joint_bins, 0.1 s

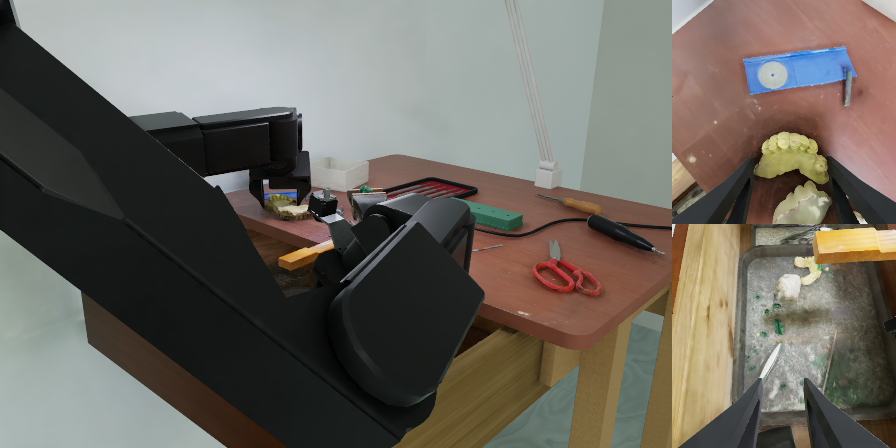R joints -37 36 38 -76 -51 68 54, 427 -154 0, 2 64 -77, 100 -3 1, 33. L joints 55 9 -12 37 0 65 -67, 632 183 16, 30 37 -88, 77 -64 0, 58. Camera -75 -667 352, 67 67 -33, 71 -71 0

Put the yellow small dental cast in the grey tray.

128 128 128 128 128 128 128 85 129 128 128 128 128 128 127 44
